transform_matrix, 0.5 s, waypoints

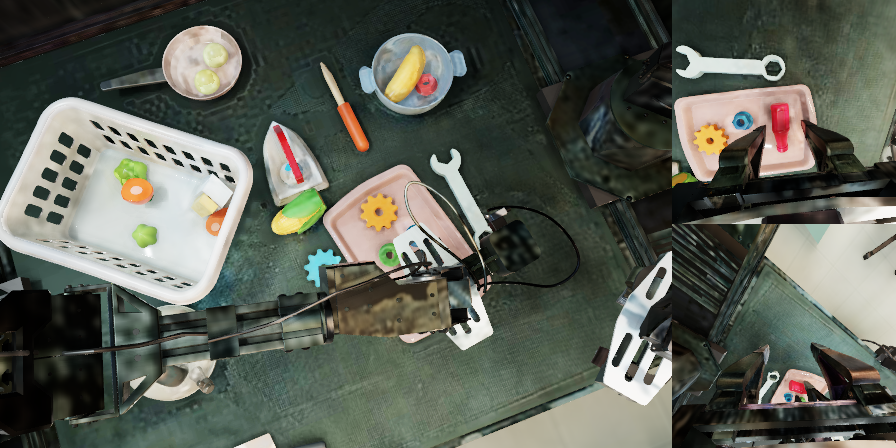R -229 -290 116, -12 -13 -98, -62 79 -3, 62. L -108 -144 35, 6 -34 -94, -98 -18 1, 51. Camera -107 6 701, 17 -6 -98, -35 -94 0
right matrix: -0.778 -0.616 -0.121 -0.229 -0.604 0.787 -0.126 -0.290 0.173 -0.025 -0.985 0.116; gripper: 0.062
left matrix: 0.173 -0.983 0.058 -0.108 -0.922 -0.182 -0.341 -0.144 0.345 0.005 -0.938 0.035; gripper: 0.051

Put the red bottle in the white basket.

right matrix: -0.778 -0.617 -0.120 -0.229 -0.604 0.787 -0.127 -0.290 0.173 -0.026 -0.985 0.115; gripper: 0.063
left matrix: 0.180 -0.982 0.065 -0.106 -0.929 -0.191 -0.318 -0.140 0.325 -0.003 -0.946 0.023; gripper: 0.012
